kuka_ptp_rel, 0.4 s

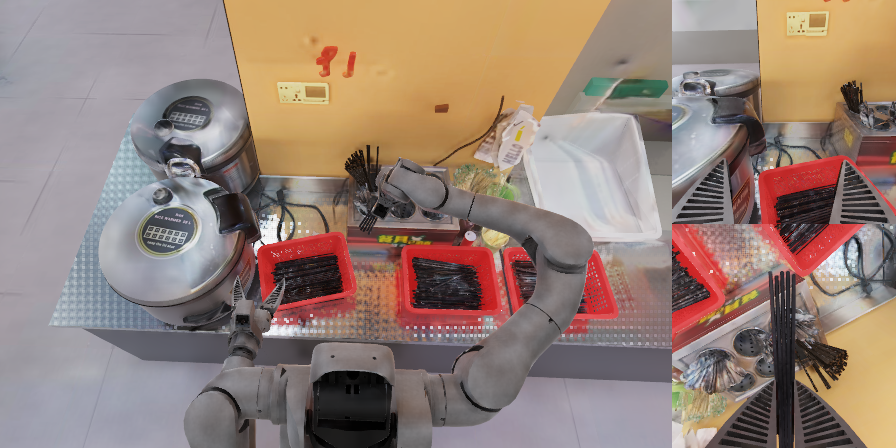R joints 56 -47 -103 -117 -19 -12 74, 616 -109 468, 54 -1 -84, 41 88 25, 15. L joints 126 -17 -6 -164 6 17 -20, 341 258 380, 93 -1 -36, -1 -100 -2, 119. Camera -102 16 1478, 50 3 -86, 4 -100 -1

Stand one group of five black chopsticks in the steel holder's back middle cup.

R: PTP_REL {A1 6.18, A2 -2.79, A3 -9.27, A4 2.07, A5 -15.41, A6 10.66, A7 -9.90}
R: GRIP(7.2)
